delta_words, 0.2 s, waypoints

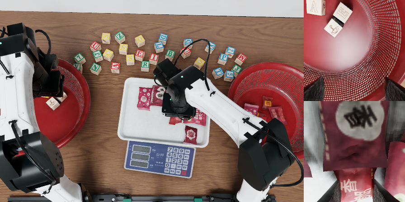R 113 815 263, 3 100 -1, 99 -3 -11, 32. L -276 728 292, 0 100 0, 100 0 1, 62. Camera 913, 4 94 35, 100 -4 0

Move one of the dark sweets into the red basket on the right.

R up 10 tipaway 1 tipleft 2 close 6 L right 0 close 1
